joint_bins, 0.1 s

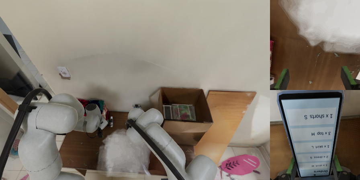R joints 43 70 -20 -97 3 185 46, 645 -54 31, 45 -5 -89, -12 -99 0, 64. L joints -8 18 -1 -149 1 167 72, 423 232 194, -1 0 -100, -99 -17 1, 90. Camera -121 -64 1273, 68 1 -73, -2 -100 -3

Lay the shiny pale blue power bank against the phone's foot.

127 128 129 128 128 127 127 68 128 128 128 128 128 128 128 255
